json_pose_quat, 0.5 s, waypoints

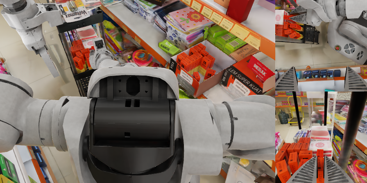R 605 219 138, 83 36 -42, 39 -92 0, 15. L 357 317 307, 16 1 -99, -86 -50 -14, 119. Camera -203 -15 840, 63 3 -78, 3 -100 -2
{"right": {"position": [0.605, 0.219, 0.138], "rotation": [0.109, -0.827, -0.167, -0.526], "gripper": 0.015}, "left": {"position": [0.357, 0.317, 0.307], "rotation": [0.044, -0.862, 0.500, -0.066], "gripper": 0.119}}

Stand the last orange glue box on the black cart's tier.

{"right": {"position": [0.606, 0.220, 0.128], "rotation": [0.109, -0.826, -0.170, -0.526], "gripper": 0.012}, "left": {"position": [0.358, 0.317, 0.307], "rotation": [0.043, -0.862, 0.500, -0.066]}}
